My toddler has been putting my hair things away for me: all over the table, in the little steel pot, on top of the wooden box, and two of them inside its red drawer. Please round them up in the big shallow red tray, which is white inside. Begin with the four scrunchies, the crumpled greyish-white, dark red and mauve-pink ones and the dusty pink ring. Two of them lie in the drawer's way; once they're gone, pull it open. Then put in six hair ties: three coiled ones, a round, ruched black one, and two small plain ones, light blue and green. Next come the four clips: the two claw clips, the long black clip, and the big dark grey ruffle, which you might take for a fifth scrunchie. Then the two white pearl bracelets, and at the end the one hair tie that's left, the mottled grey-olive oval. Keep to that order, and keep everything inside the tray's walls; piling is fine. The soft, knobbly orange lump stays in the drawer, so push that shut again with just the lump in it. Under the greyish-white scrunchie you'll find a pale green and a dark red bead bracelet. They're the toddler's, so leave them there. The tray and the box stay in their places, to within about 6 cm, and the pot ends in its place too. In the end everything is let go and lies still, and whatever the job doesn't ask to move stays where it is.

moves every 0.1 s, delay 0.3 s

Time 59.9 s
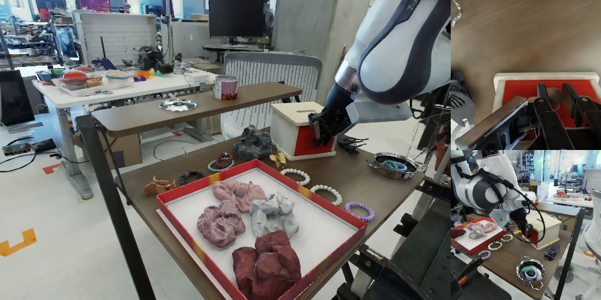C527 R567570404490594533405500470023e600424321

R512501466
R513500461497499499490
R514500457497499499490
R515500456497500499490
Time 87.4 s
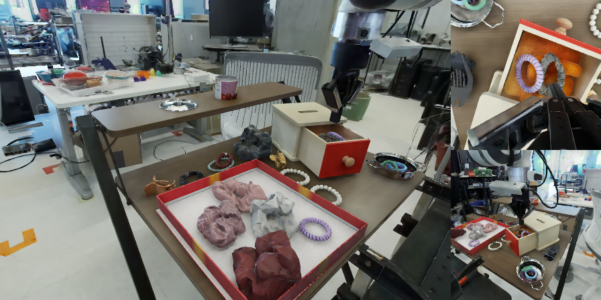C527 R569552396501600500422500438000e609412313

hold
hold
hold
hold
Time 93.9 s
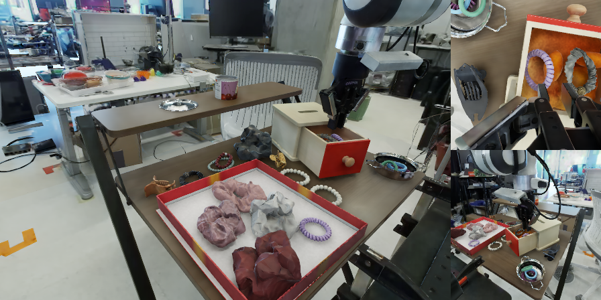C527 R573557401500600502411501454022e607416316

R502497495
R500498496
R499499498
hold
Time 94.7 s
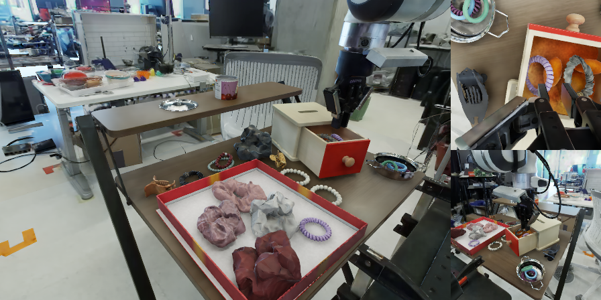C527 R574556399500600500412500453022e608414315

R500501501501505500500
R500502501502509501500
R501503502503516502500
R502503504505522503500
R503503505506528503500
R503503505506531504500
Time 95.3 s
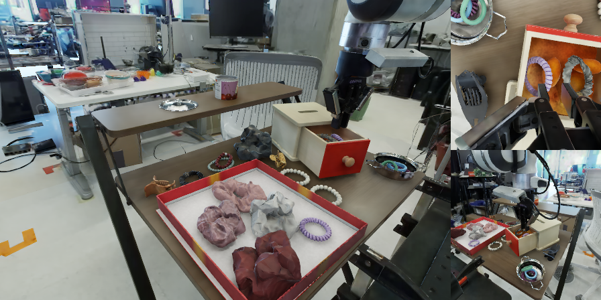C527 R574556398499600499410499456022e608414315

R502506504505526503500
R500510503504520502500
R499513504504512500500
R499516505503508499500
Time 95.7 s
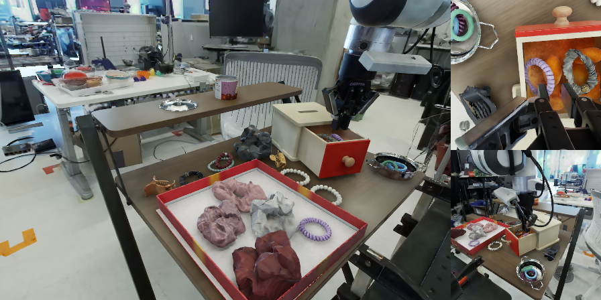C527 R575558399495600503402496479022e608414315

R498517506503505499500
R498518507503504499500
R498516508503503499500
R497515508503503499500
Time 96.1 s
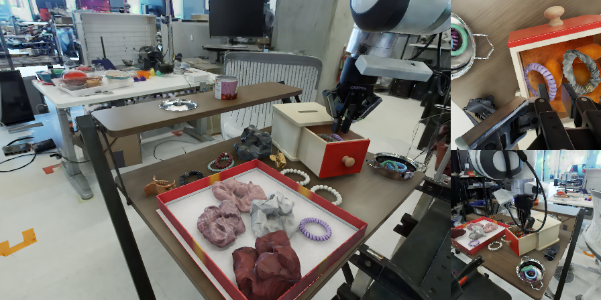C527 R575559398494600504401494490022e608415316

R497511509503503499500
R497509509503503499500
R496507509503502499500
R496506510503502499500
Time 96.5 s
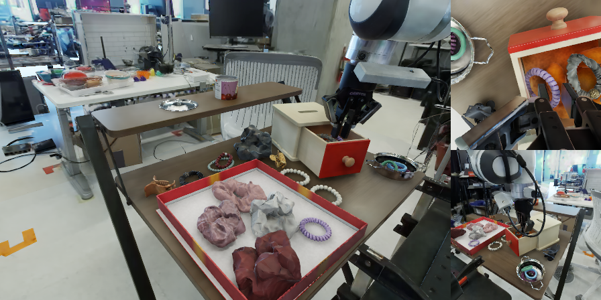C527 R575562398494600504401494490022e607416317

R496506510503502499500
R496506510503502499500
R497506508503502499500
R498506507
R499504505
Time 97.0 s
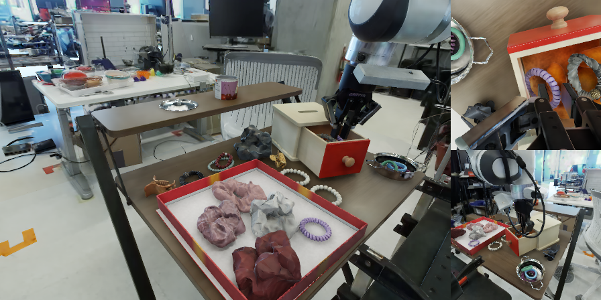C527 R575563398494600505401494491022e607417317

R500502503
hold
hold
R501499499
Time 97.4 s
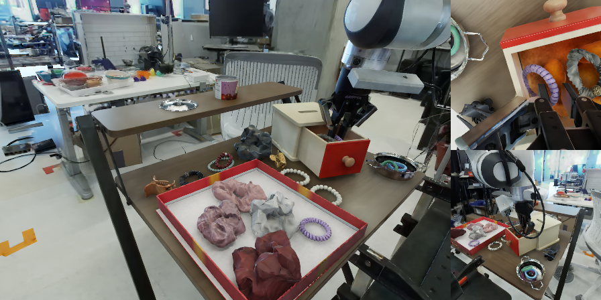C527 R574565400495600507400495492022e605418318

R501499498
R501499498
R501499498
R501499498
R501499498
R501499498
R501499498
R501499498499500500478
R501499498499500500478
R501499498499500500480
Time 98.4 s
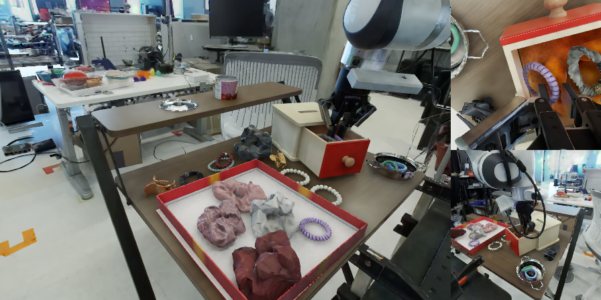C527 R574565401495600507400495493022e605419318

R501499498499500500490
R501499498499500500491
R501499498499500500491
R501499498
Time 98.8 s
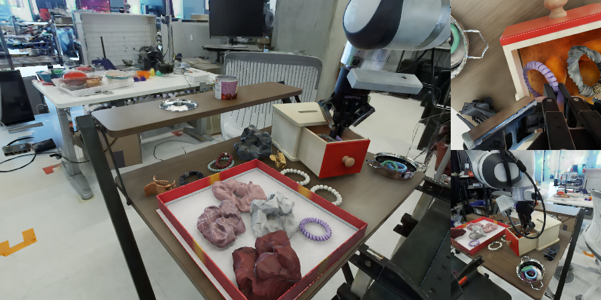C527 R574565401495600507400495493009e605419318

R501499498
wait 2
R499493496
R499489493
R499482491
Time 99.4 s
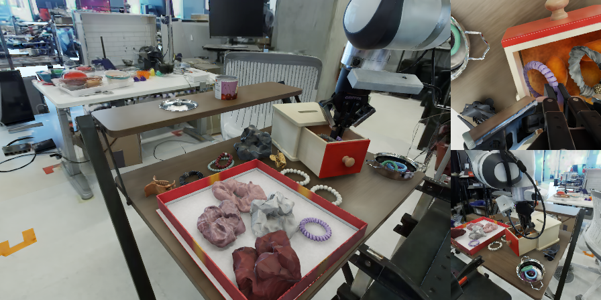C527 R575565400495600507400495493009e605418318

R499477491
R499465492
R498456494
R499450495
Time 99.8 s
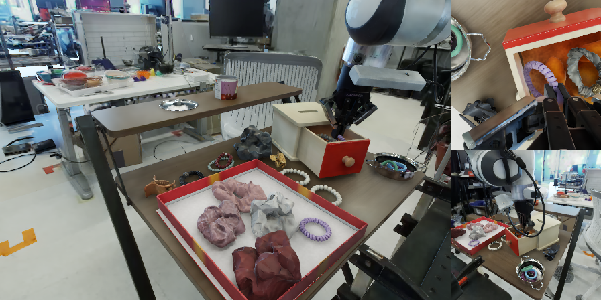C527 R575563399495600506400495492009e606417317

R499449495
R501464495
R501479495
R501493496
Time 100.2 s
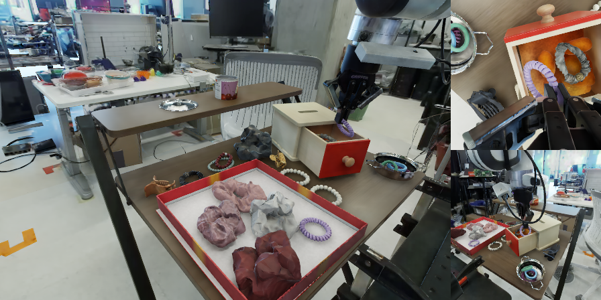C527 R574551399494600506400495492009e608411311

R500501497
R499503499
R498502500
R498501501
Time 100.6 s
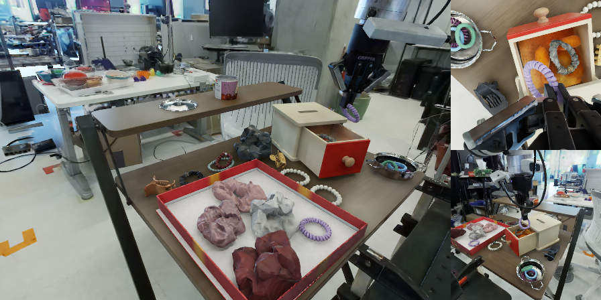C527 R575543398494600506400494492008e610406307

R498501502
R499501502
R500501503
R500501503
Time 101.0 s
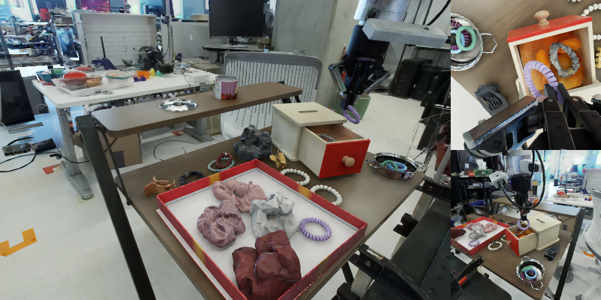C527 R574544397495600506400495492008e610406306

R500501502
R499501502
R499501502
R499501502
R499501501
hold
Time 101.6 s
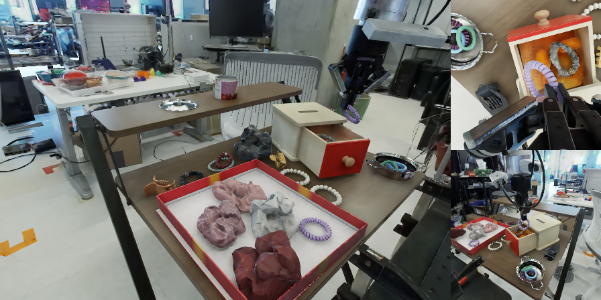C527 R574544397495600506400495493008e610406306

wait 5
R495490495
R490481489
R477480474
R466482459
R456492441
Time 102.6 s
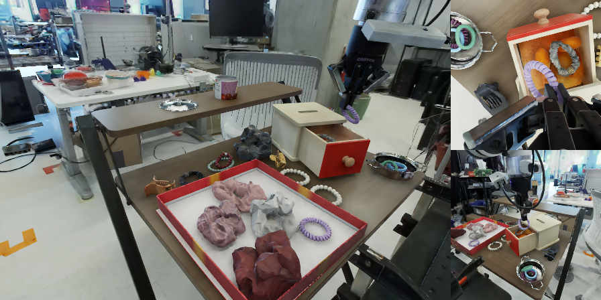C527 R574544397495600507400495492008e609406306

R451502430
R449512426
R450518427
R454526432
